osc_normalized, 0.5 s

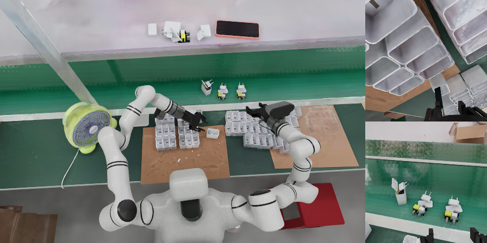R 434 -322 153, 79 22 -57, 26 -97 -2, 62. L 370 -83 108, -19 -74 -65, 85 -45 27, 34. Camera -28 27 1038, 42 -1 -91, -5 -100 -1

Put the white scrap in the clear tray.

[0.000, 0.000, 0.000, 0.000, 0.000, 0.000, -1.00, -0.115, 0.186, 0.005, 0.141, -0.255, -0.453, -0.11]
